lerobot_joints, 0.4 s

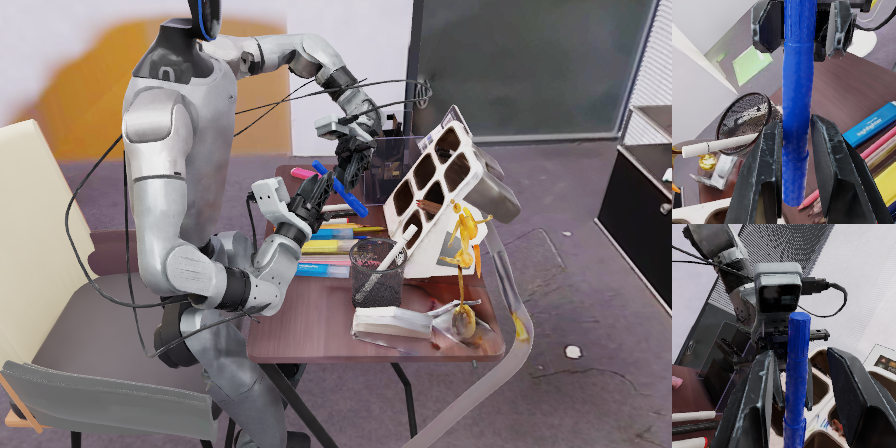R joints -15 -39 50 13 3 -68 -3, 205 -20 182, 34 84 42, 73 -51 45, 31. L joints -81 57 -108 17 -46 -57 -38, 238 3 149, -21 -92 -34, -78 36 -51, 14. Camera 295 -835 654, -7 82 -57, 100 8 -1
{"right_j1.pos": -15.4, "right_j2.pos": -39.5, "right_j3.pos": 49.5, "right_j4.pos": 12.7, "right_j5.pos": 3.1, "right_j6.pos": -68.3, "right_j7.pos": -3.1, "right_grip.pos": 37, "left_j1.pos": -80.9, "left_j2.pos": 56.7, "left_j3.pos": -108.1, "left_j4.pos": 16.8, "left_j5.pos": -46.3, "left_j6.pos": -56.6, "left_j7.pos": -37.9, "left_grip.pos": 17}

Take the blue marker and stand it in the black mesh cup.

{"right_j1.pos": -16.4, "right_j2.pos": -39.1, "right_j3.pos": 49.8, "right_j4.pos": 8.5, "right_j5.pos": 3.0, "right_j6.pos": -62.8, "right_j7.pos": -3.4, "right_grip.pos": 0, "left_j1.pos": -81.0, "left_j2.pos": 56.8, "left_j3.pos": -108.2, "left_j4.pos": 16.6, "left_j5.pos": -45.9, "left_j6.pos": -56.5, "left_j7.pos": -37.6, "left_grip.pos": 0}
